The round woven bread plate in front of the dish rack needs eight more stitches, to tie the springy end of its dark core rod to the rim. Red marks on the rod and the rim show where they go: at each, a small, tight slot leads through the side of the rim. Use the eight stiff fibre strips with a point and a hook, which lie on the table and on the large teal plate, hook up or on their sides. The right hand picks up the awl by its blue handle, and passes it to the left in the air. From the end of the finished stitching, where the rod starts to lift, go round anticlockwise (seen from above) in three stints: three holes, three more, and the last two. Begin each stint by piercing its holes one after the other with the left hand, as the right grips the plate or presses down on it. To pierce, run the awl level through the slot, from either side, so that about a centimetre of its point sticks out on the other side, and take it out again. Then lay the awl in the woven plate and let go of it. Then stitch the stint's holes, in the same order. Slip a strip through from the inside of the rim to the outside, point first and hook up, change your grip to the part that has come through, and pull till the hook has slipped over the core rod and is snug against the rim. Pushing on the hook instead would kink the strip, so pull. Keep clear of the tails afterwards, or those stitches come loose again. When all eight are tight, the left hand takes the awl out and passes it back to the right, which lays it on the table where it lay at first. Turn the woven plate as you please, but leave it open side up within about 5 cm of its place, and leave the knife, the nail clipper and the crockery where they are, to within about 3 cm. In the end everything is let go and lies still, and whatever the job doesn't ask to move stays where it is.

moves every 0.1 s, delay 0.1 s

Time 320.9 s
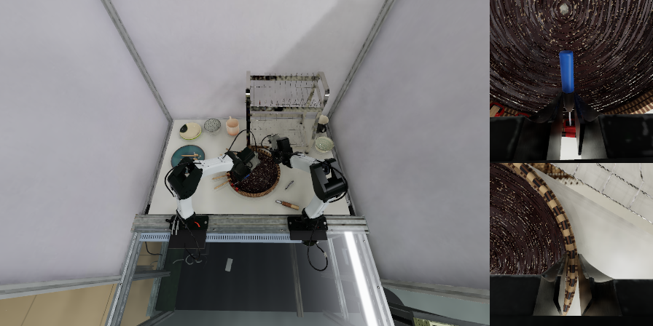C560 R539733391476573564591494540014 L490735358525595517558499418013

R504514489494501499490 L489504491497500504490
R504514489494501499490 L489504491497500504490
R504514489494501499490 L490504491497500503490
R504514489494501498490 L491504492497500503490
R504514489494501498490 L493503494
R504514489494501498490 L498499499
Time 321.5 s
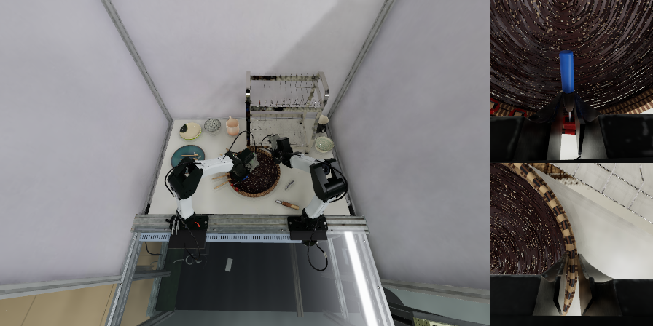C560 R539733391476573564591494540014 L486737355520597513558499418013

R504514489494501499490 L503497503
R504514489494501499490 L503497503
R504514489494501498490 L504497503
R504514489494501498490 L504497503
R504514489494501498490 L504497503
R504514489494501499490 L503497503
R504514489494501499490 L504498503
R504514489494501499490 L503498503
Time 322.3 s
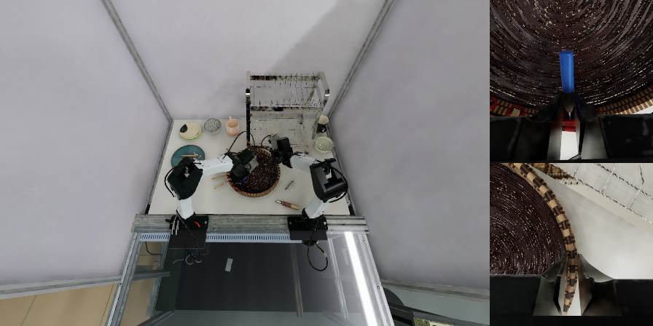C560 R539733391476573564591494540014 L486737355520597513558499419013

R504514489494501498490 L503499503
R504514489494501498490 L503500502
R504514489494501498490 L502500502
R504514489494501498490 L502500501
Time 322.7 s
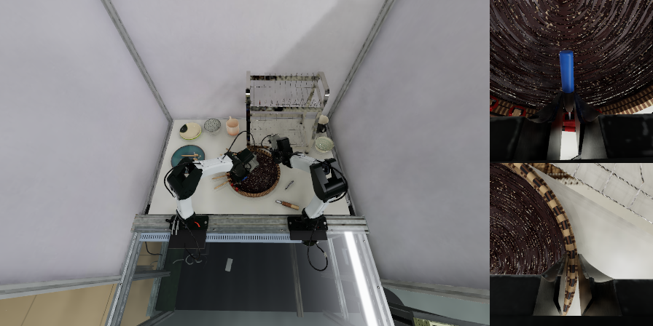C560 R539733391476573564591494540014 L487736355521597514558499419013

R504514489494501499490
R504514489494501499490
R504514489494501499490
R504514489494501498490
R504514489494501498490 L502500502501500499490
R504514489494501498490 L505500504502500498490
R504514489494501498490 L508499507503500496490
